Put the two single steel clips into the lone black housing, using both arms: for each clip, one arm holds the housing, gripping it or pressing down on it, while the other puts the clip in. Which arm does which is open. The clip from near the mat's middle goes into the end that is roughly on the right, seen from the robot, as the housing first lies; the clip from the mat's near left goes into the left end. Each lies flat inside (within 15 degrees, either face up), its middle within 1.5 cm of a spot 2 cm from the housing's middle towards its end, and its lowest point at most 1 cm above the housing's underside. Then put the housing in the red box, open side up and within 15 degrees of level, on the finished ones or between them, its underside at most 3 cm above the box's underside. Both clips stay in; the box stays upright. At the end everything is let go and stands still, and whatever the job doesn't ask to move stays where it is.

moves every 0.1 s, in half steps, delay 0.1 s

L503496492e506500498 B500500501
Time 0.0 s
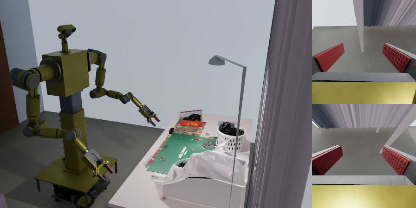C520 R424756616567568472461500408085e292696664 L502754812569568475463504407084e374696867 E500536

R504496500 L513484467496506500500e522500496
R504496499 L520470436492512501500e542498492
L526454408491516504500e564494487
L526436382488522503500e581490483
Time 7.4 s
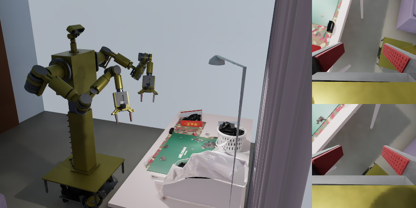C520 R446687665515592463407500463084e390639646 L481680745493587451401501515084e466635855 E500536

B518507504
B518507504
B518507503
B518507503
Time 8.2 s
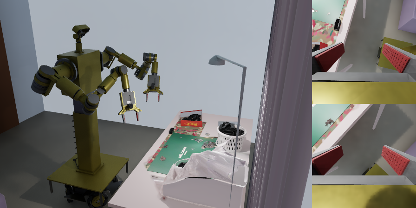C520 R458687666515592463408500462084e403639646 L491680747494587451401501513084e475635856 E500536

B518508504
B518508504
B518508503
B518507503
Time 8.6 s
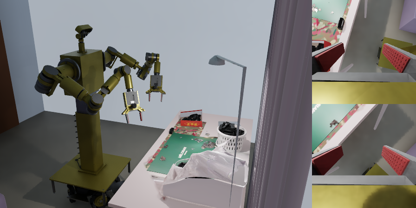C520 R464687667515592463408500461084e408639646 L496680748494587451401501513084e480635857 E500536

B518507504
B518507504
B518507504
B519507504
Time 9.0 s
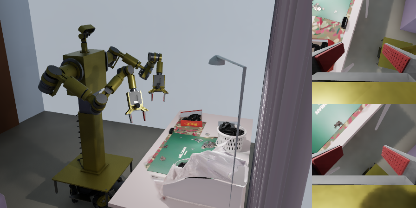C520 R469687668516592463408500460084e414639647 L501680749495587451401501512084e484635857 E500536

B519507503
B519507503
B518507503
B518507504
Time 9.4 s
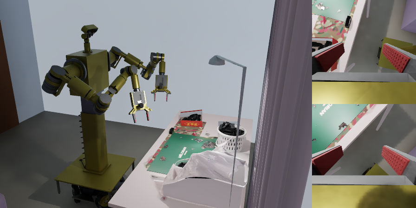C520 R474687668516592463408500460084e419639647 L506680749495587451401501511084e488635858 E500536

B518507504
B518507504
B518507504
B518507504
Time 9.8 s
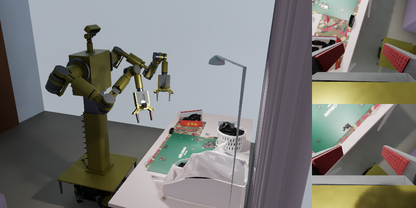C520 R480687669516592464409500459084e426639647 L512680750495587451401501511084e493635859 E500536

B518507503
B518507503
B518507503
B518508504
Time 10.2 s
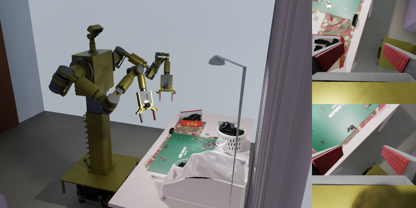C520 R486687669516592464409500459084e431639648 L517680751496587451400501510084e497635860 E500536

B518508504
B518507504
B518507504
B518507504
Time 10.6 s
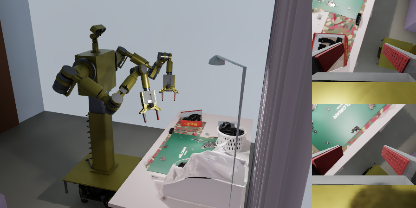C520 R491687670517592464409500458084e437639648 L522680752496587451400501509084e501635861 E500536

B518507503
B518507503
B518507503
B518507504
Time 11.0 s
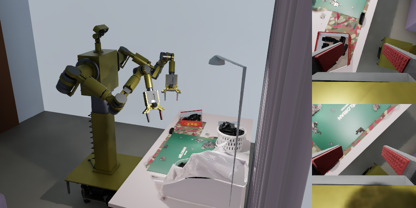C520 R497687671517592464410500457084e443639648 L526680753496587450400501509084e505635861 E500536

B518507504
B518507504
B519507503
B519507503
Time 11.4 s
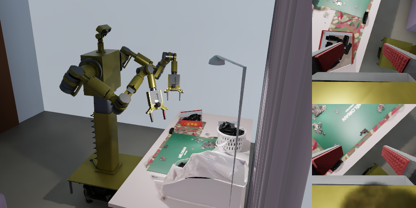C520 R502687672517592464410500457084e448639649 L531680754497587450400501508084e509635862 E500536

B519507504
B518507504
B518508504
B518508504
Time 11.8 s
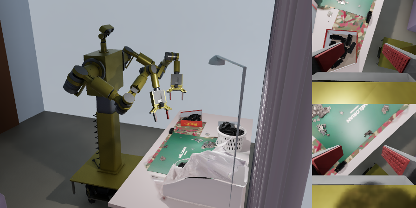C520 R507687673517592464410500456084e453639649 L536680755497587450400501507084e514635863 E500536

B518507503
B518507503
B518507503
B518507504
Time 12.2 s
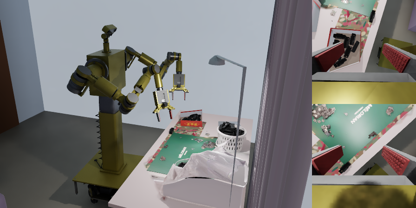C520 R514687674518592464410500456084e460639650 L541680756497587450400501507084e518635864 E500536

B518507504
B518507504
B518507504
B518507504
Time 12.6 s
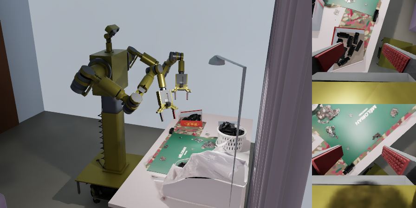C520 R519687675518592464411500455084e465639651 L546680758498587450400501506084e523635865 E500536

B518507503
B519507503
B519507503
B519507504
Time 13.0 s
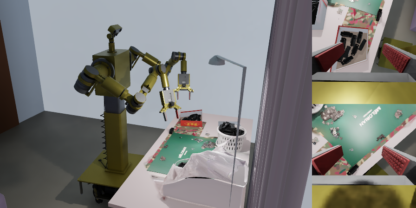C520 R525687676518592464411500454084e471639651 L551680759498587450400501505084e527635866 E500536

B518508504
B518508504
B513506503
B509504502
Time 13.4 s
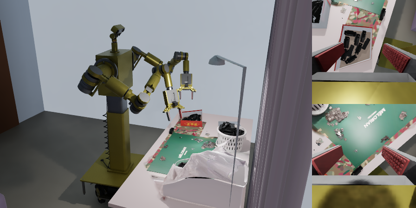C520 R529687677518592465411500454084e476639652 L556680760498587450400501505084e530635867 E500536

B505502501
hold
hold
hold
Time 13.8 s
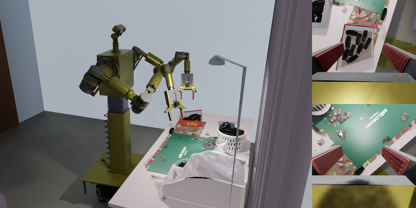C520 R531687677518592465411500454084e478639652 L557680760498587450400501504084e532635867 E500536

hold
R502502499500502500500e500500500
R502508501504510499500e499502498
R502516501510520497500e497506497
R504524501513530494500e497510495
R507530502517540493500e494510493
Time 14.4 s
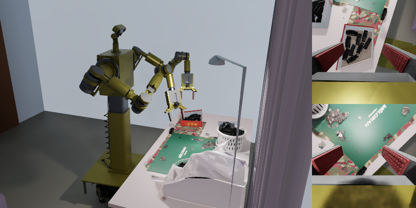C520 R532689677516593467406505467084e478640651 L557680760498587450400501504084e532635867 E500536

R507536502519546495500e494510493
R507538504521552494500e494512493
R507542504521556494500e492514492
R509544502522558496500e492514492
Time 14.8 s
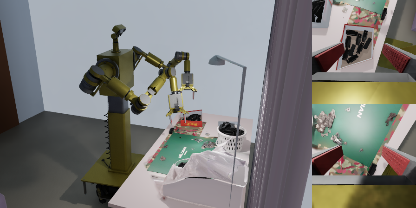C520 R534696678511596476401511500084e477642650 L557680760498587450400501504084e532635867 E500536

R509544502522560498500e492514492
R507542502520562499500e492514494
R507540502518560499500e492514494
R507538502517556502500e492514494
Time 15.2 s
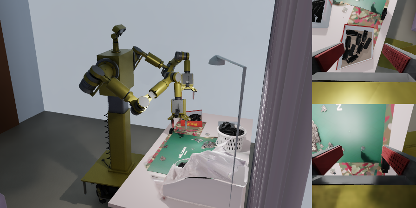C520 R536705679505599488412510546084e475645648 L557680760498587450400501504084e532635867 E500536

R504536501515552502500e492512494
R504532501513546501500e492510494
R504526501511538501500e495508495
R502518501507526502500e498506499
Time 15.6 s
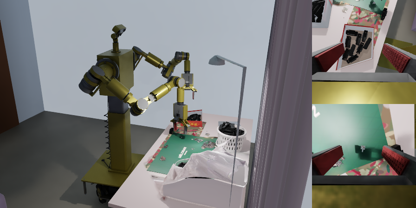C520 R537712679501600498435502576084e473647647 L557680760498587450400501504084e532635867 E500536

R502510499505514503500e498502501
R500504500502506501500e500500500
hold
hold
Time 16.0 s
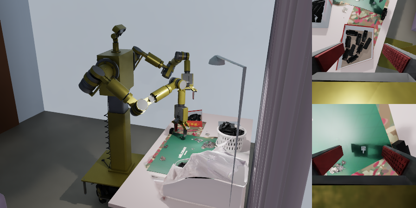C520 R537713679500600501442499582084e473648647 L557680760498587450400501504084e532635867 E500536

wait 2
R500504500500500500460
R501504502500500500460
R501504502500500500460
R501506502500500500460
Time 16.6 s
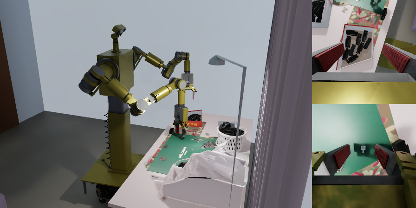C520 R537714679500600501442499582038e473648647 L557680760498587450400501504084e532635867 E500536

R501506502500500500476
R500506500500498500490
R500506500
R501506502
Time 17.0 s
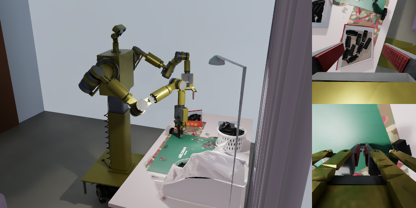C520 R537715680500600501442499582012e473648647 L557680760498587450400501504084e532635867 E500536

R501504502
R501504502
hold
hold
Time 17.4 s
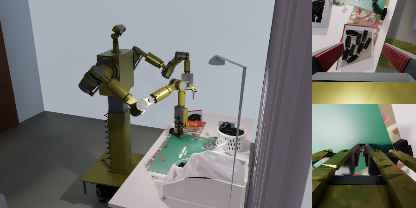C520 R537716680500600501442499582012e473648647 L557680760498587450400501504084e532635867 E500536

hold
hold
hold
R500502500
R500504500
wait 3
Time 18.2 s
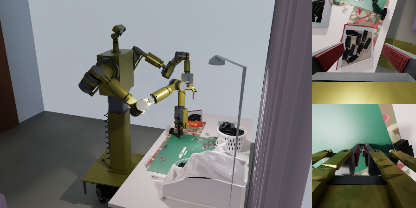C520 R537716680500600501442499582012e473649647 L557680760498587450400501504084e532635867 E500536

hold
R500502500
R500504500
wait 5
R500502500
hold
hold
hold
hold
R500504500
R500504500
hold
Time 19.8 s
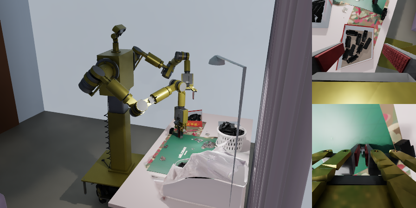C520 R537717680500600501442499582012e472649647 L557680760498587450400501504084e532635867 E500536

hold
hold
hold
R500502500
R500504500
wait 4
R500500500500500500495
R500500500500500500495
R500502500500500500495
R500500500500500500495
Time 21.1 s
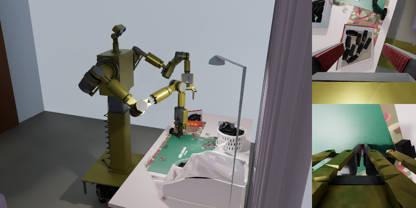C520 R537718680500600501442499582006e472649647 L557680760498587450400501504084e532635867 E500536

R500500500500500500495
R500502500500500500495
R500502500498500501509
hold
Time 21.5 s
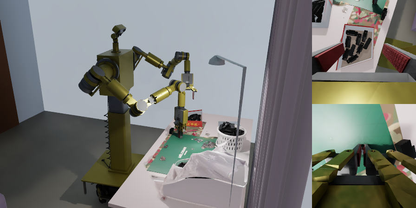C520 R537718680500600501442499581005e472649647 L557680760498587450400501504084e532635867 E500536

hold
hold
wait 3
R498488501
R498476501
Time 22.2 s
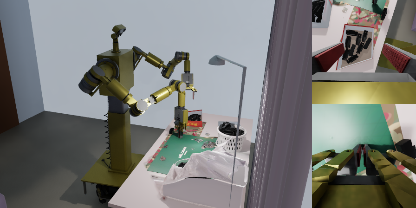C520 R537718680500600500442500581006e473649648 L557680760498587450400501504084e532635867 E500536

R502472499
R502472499
R502470499
R502474499
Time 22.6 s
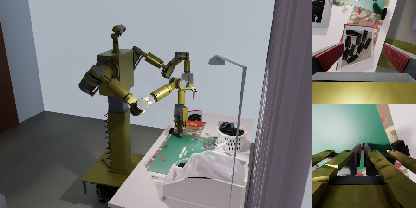C520 R537713679499600500442500581006e473647647 L557680760498587450400501504084e532635867 E500536

R502486499
R500496500
hold
hold
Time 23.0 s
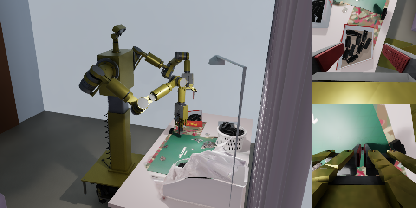C520 R537710679500600500442500581006e474646647 L557680760498587450400501504084e532635867 E500536

hold
R493494514502490499500e501502502
R475484548502462499500e501504510
R455474578500436500500e503504518
R439470591500424500500e504504524
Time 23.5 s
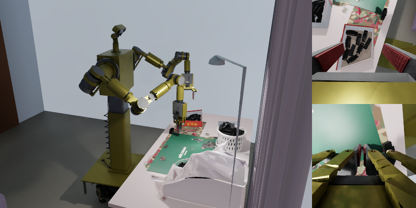C520 R532706688500600501423499564006e474646649 L557680760498587450400501504084e532635867 E500536

R438472578500428500500e504506522
R456482551500452500500e502504514
R483492521500480500500e502502506
R497498503
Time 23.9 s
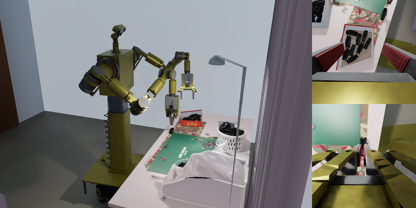C520 R523702700500600501405499531006e475647652 L557680760498587450400501504084e532635867 E500536

hold
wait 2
L489516476497504503500e497516488
L462558419487516506500e485552458
L425602358475528509500e467594428
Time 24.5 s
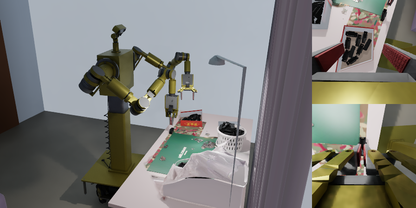C520 R523702700500600501405499531006e475647653 L556682756496585448400500507084e530638865 E500536

L392624326468530511500e445616409
L376620326467528509500e431614409
L382596355472522505500e429592419
L416558408483512505500e450558449
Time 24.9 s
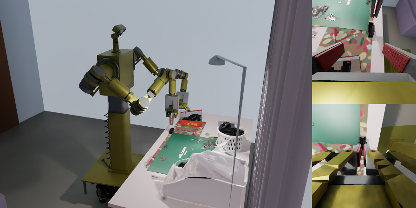C520 R523702701500600501405499531006e475647653 L532707718479569431405501530084e520658848 E500536

L464524464493504504500e478522481
L492506494
hold
hold
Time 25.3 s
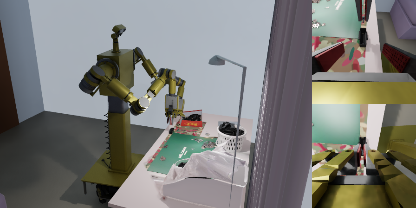C520 R523702701500600501405499531006e475647653 L527710714476567430405500532084e515664843 E500536

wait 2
L499504496499500498460
L498506494499500498460
L498506494500500500460
L498506494500500500478
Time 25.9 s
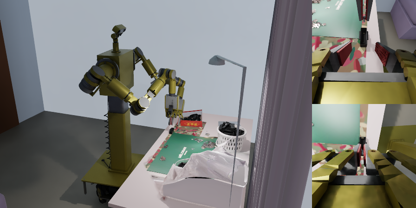C520 R523702701500600501405499531006e475647653 L528711713477567429405501531046e515664843 E500536

L499506496
L499506496
L499506496e490510492
L499504496e490510492
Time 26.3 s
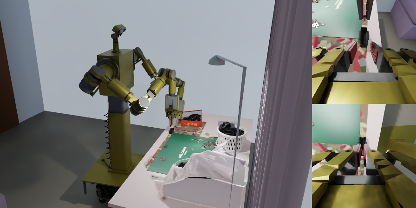C520 R523702701500600501405499531006e475647653 L527712712477567429405501532032e514664842 E500536

L497502497
L498504499
L499504496
L499504496
